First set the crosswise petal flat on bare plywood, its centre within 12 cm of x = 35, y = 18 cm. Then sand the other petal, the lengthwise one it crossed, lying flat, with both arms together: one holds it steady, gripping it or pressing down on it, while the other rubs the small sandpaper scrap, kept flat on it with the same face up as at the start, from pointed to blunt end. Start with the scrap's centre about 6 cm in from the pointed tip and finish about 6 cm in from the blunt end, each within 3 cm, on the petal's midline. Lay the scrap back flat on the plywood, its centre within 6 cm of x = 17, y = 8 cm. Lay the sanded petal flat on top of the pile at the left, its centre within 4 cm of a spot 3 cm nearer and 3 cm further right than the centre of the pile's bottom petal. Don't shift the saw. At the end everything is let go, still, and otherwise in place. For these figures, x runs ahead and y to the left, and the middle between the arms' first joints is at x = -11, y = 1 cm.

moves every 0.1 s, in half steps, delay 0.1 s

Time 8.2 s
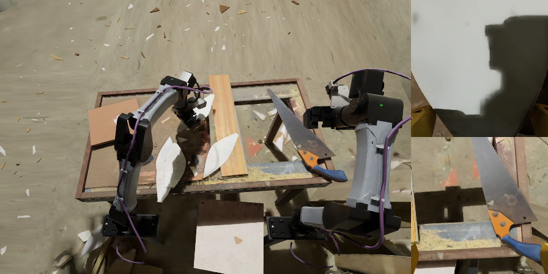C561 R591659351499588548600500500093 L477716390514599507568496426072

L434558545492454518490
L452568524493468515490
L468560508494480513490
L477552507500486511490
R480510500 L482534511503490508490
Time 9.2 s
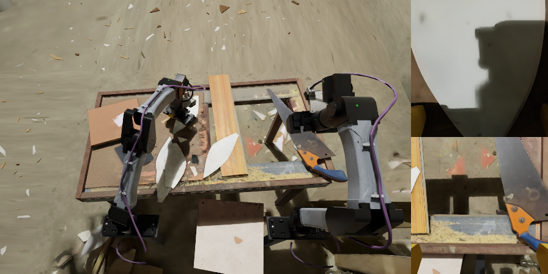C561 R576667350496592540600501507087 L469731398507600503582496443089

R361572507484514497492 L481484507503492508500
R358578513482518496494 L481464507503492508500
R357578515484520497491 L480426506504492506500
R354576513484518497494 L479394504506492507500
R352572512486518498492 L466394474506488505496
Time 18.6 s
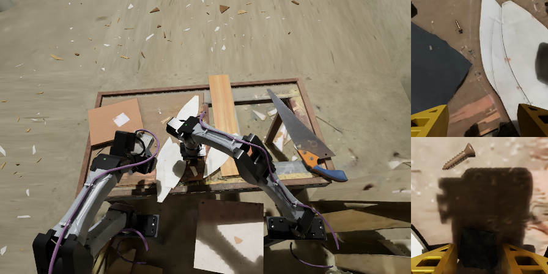C561 R483732351500600500600499504030 L440707340517587546594500465051

R508508501502500496495
R508510501502500496495
R508508501502500496495
R508508501502500496508
R508508501
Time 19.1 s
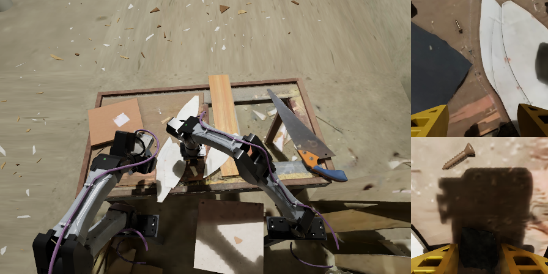C561 R483732351500600500600499504029 L440707340517587546594500465051

R508508501
R508508501
R508508501
R508508501
R508508501
R508508501
R505500509
R502492514
R505494524
R508496532
R511496525
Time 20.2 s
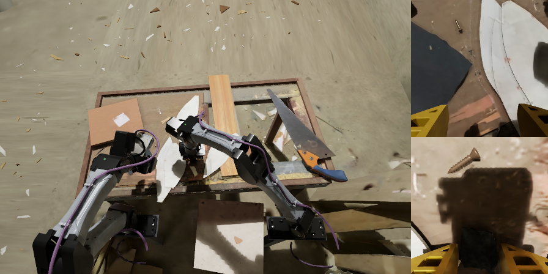C561 R482732351500600500600499504029 L440707340517587545594500465051

R513496519
R513496519502500496514
R513496519502500496514
R511496518501500498508
R511496518
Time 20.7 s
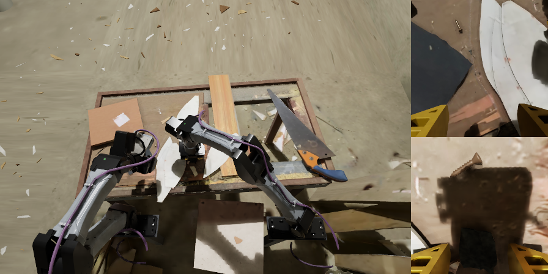C561 R482732352501600500600499505042 L440707340517587545594500465051

R511496518
R511496518
R511496518
R511496518
R509474515
R505452509
R502430501507494503500
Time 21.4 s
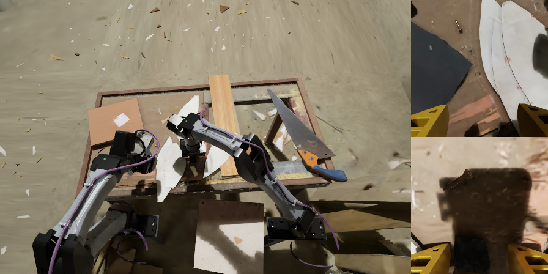C561 R483730354501600500600499504042 L440707340517587545594500465051

R504420495509490509500
R509438491508476506500
R505438494508462506500
R500442496509442504507
R500452496508426501507
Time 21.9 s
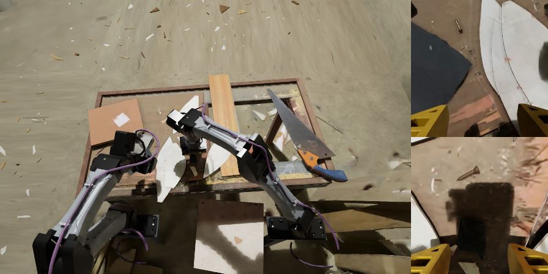C561 R484725354500600502599500516043 L440707340517587545594500465051

R500454496508412501509
R497454497509402504505
R495454498509396504507
R495452498508394506505
R495452498506392507507
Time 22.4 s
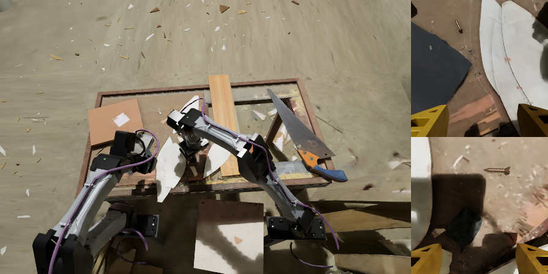C561 R485724354501600501577499563056 L440707340517587545594500465051

R495452498506392507505
R493450497505400509506
R493454497504408511500
R493470497504426511500
R492486499502442510500
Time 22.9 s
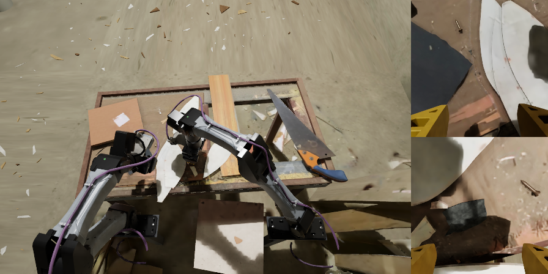C561 R486724353501600501528499596064 L440707340517587545594500465051

R492500499502462510500
R487508501503476512500
R483500503505488513500
R477486507506494516500
R474474510507496519500
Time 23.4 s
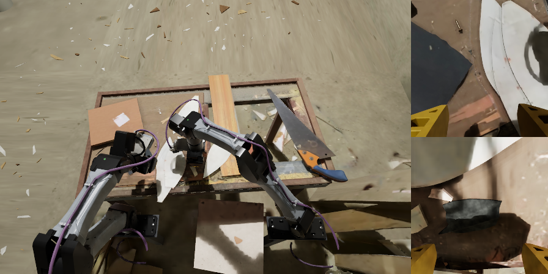C561 R489729352504600498508501600064 L440707340517587545594500465051

R477472507506498516500
R480472506506498516500
R480472504506500516500
R480472504504500515500
R480470504504500515500
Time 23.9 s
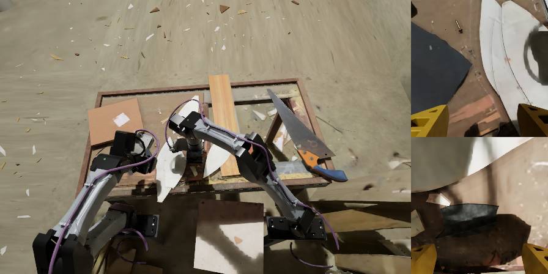C561 R488729353503600499507501600064 L440707340517587545594500465051

R480468504506500516500
R479468504506500516500
R479468504506500516500
R480468504504500515500
R480468504504500515500
R480468504504500515500
R479468504504500515500
R479468504504500515500
R480468504504500515500
R480468504505500513500
R480468504505500513500
R480468504505500513500
R480468504505500513500
R480468504505500513500
R481470503505500513500
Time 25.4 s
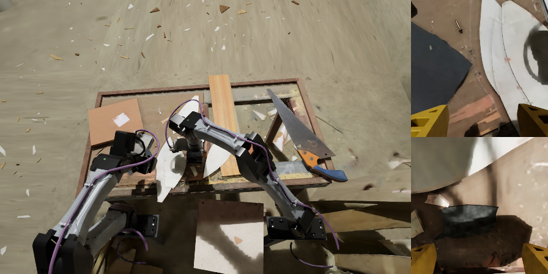C561 R488729353502600499507501600064 L440707340517587545594500465051

R484474502504500511500
R491486500503500508500
R495500498
R497506497
R500508496
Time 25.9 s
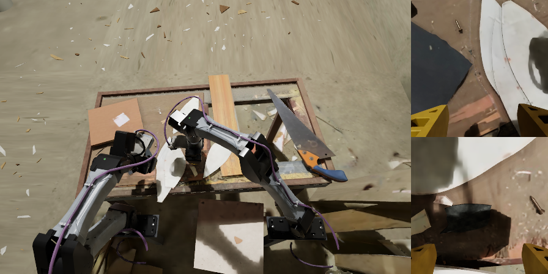C561 R486725354497600502507499600064 L440707340517587545594500465051

R501508494
R501508494
R502506495
R502506495
R499490493497502501500
R497472492497504501500
R488478488498506504495
R483488484498508504495
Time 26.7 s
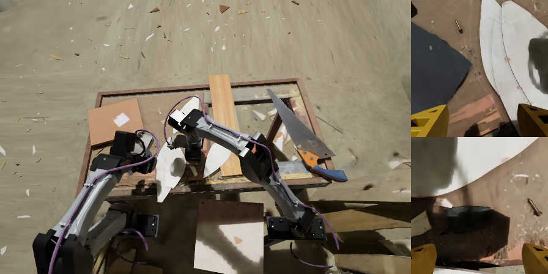C561 R485723354495600503508498600064 L440707340517587546594500465051

R491514476496508500495
R492528479496506498500
R494526480
R491518485
R489512486
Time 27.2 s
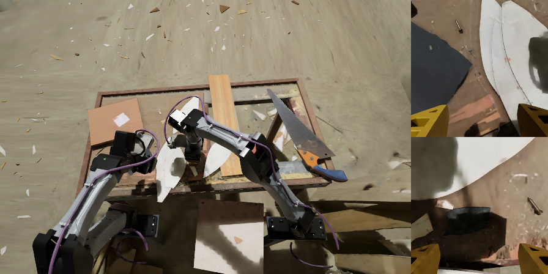C561 R485724354495600502511499599059 L440707340517587546594500465051

R491510485
R492510483
R492512483
R492512483
R492510483
R494512484
R494512484
R494512484
R494510484
R494512484
R494510484
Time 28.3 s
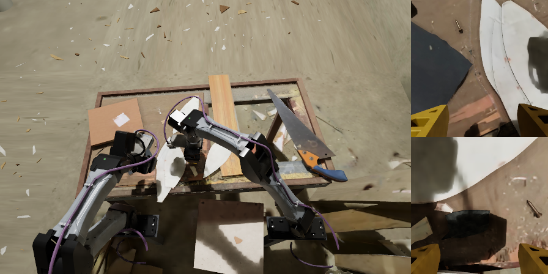C561 R484724354495600502511498599059 L440707340517587546594500465051

R495508487
R496508489
R496506489
R496506489
R496506489
R496506489
R496508489
R498506490
R497506492
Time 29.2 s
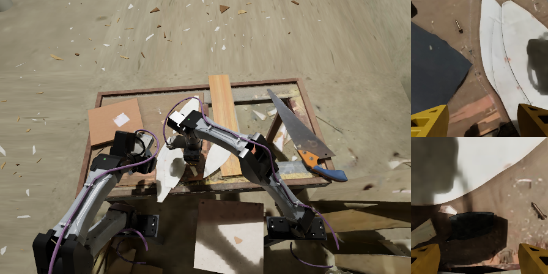C561 R484725353495600502511499599059 L440707340517587546594500465051

R496504494
R496504494
R496504494
R494510493
R493514492
R490520493
R491526491
R491528491
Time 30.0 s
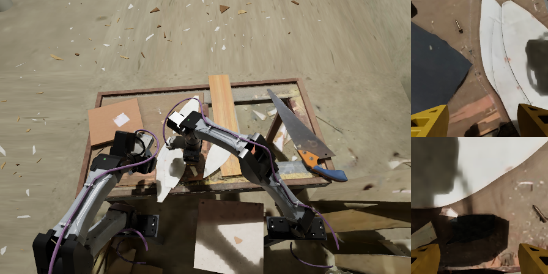C561 R483725353495600502512498599059 L440707340517587546594500465051

R495532491
R497536492
R499540493
R496540494
R496540494
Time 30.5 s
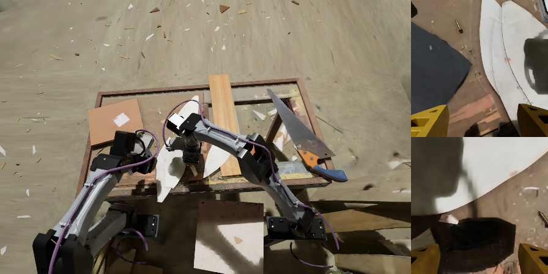C561 R483727352494600503511498599058 L440707340517587546594500465051

R498544495
R500542491
R499542493
R499544493
R499546493
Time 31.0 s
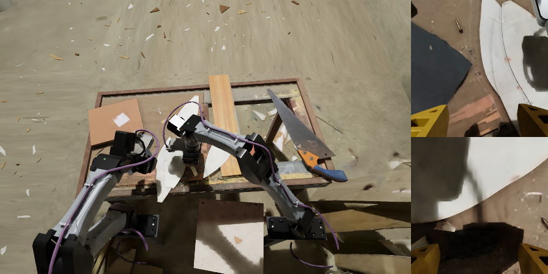C561 R482730353493600503512498599058 L440707340517587546594500465051

R500548491495500496500
R499550493495500496500
R500554491495500496500
R501552492496500494500
R502548490494500493500
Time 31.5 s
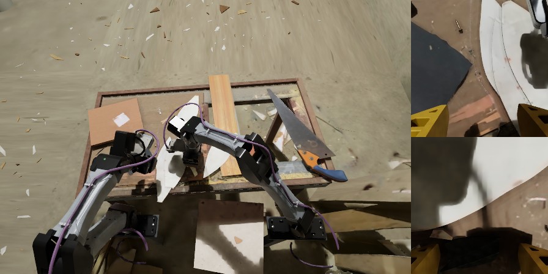C561 R482731353492600504512497599058 L440707340517587546594500465051

R500500500500500500500
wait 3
R504506495499500497500
R508510493495500496500
R509514489494500493500
R512516488493500492500
R509516489494500493500
R509516489494500493500
R509516489494500493495
R509516489494500493495
R509516489494500493494
R509516489494500493494
R509516491494500493494
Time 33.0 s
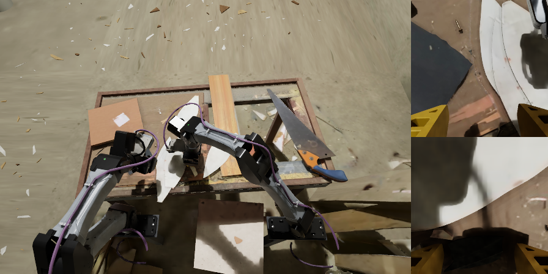C561 R482731353492600503512498599051 L440707340517587546594500465051

R508514493496500494494
R505514494497500497494
R504514495497500497494
R504514495497500497494
R504514495497500497495
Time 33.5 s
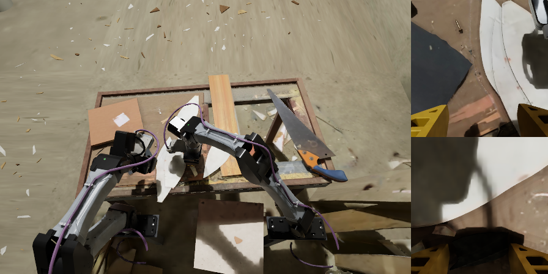C561 R483732352494600502512498599043 L440707340517587546594500465051

R504514495497500497495
R504514495497500497507
R504514495
R503514497
R503512497
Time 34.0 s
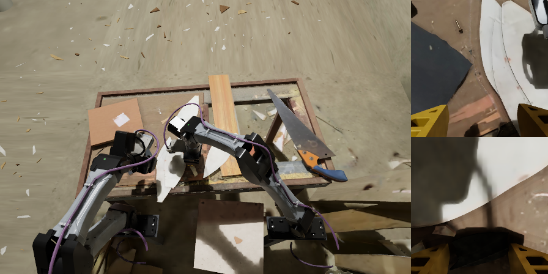C561 R483732352494600502512498599043 L440707340517587546594500465051

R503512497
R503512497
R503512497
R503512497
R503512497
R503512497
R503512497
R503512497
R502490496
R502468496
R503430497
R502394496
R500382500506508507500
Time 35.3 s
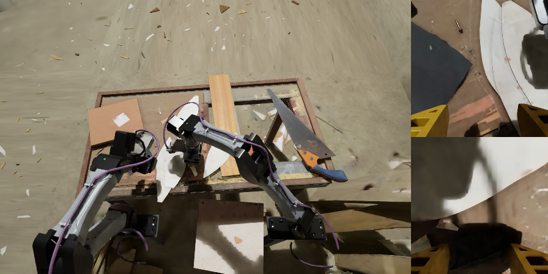C561 R483729352496600500512500599043 L440707340517587546594500465051

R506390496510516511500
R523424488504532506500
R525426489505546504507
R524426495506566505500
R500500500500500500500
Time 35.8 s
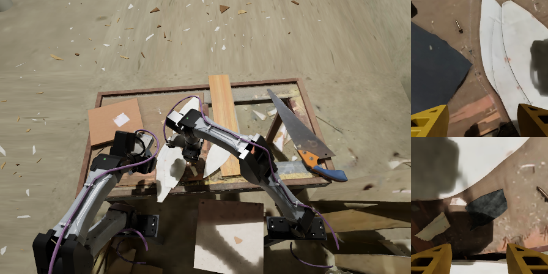C561 R485721350498600499527501596039 L440707340517587546594500465051

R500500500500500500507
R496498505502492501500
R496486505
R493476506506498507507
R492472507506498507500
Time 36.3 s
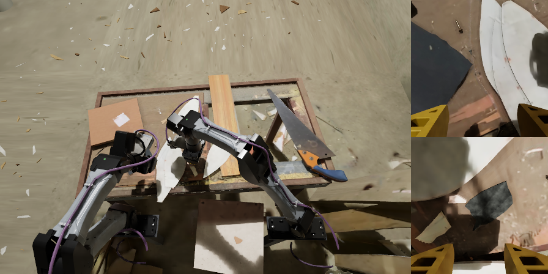C561 R486724349501600496531503595035 L440707340517587546594500465051

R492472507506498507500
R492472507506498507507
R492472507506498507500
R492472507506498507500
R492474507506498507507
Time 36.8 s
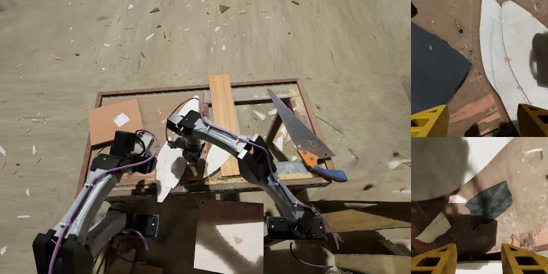C561 R486724349501600497531503595031 L440707340517587546594500465051

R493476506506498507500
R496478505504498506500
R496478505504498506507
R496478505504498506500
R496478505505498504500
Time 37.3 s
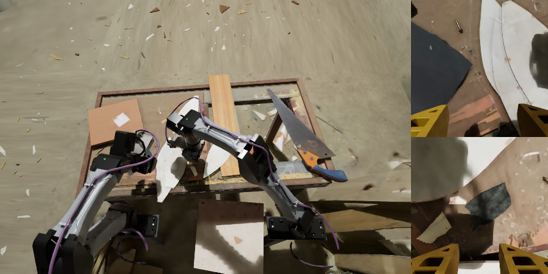C561 R486723349501600497531503595027 L440707340517587546594500465051

R496478505505498504507
R496480505505500504500
R498482504505500504500
R498482504505500504507
R498482504
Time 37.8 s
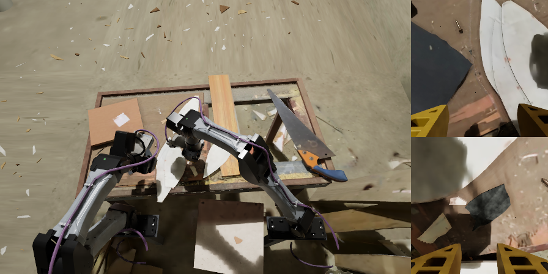C561 R485723350500600497531503595023 L440707340517587546594500465051

R498482504
R498482504505500504507
R498482504
R498482504505500504500
R498482504505500504507
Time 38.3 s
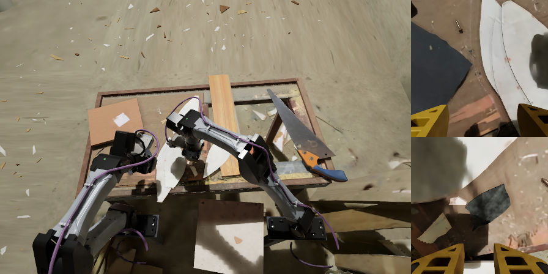C561 R485723350500600497531503595019 L440707340517587546594500465051

R498482504
R498482504
R498484504503500503507
R498488504
R498488504
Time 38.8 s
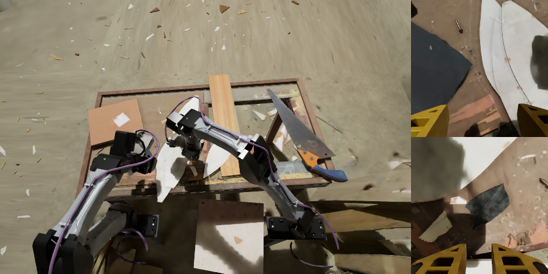C561 R485722350500600498531502595016 L440707340517587546594500465051

R498488504503500503507
R498488504
R499488502
R499488502503500503507
R498488504
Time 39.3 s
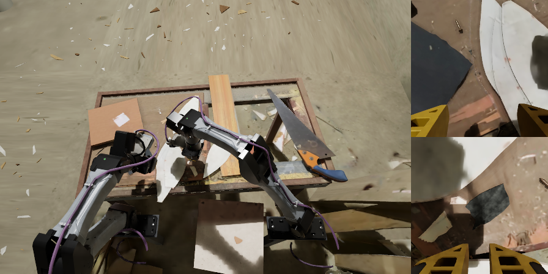C561 R485722350500600498531502595011 L440707340517587546594500465051

R499488502
R498488504503500503507
R499490502
R499488502
R499490502503500503507
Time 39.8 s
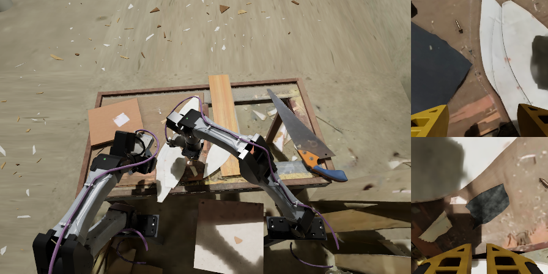C561 R485722350500600498531502595007 L440707340517587546594500465051

R498490504
R498490504
R498490504503500503507
R498490504
R498490504
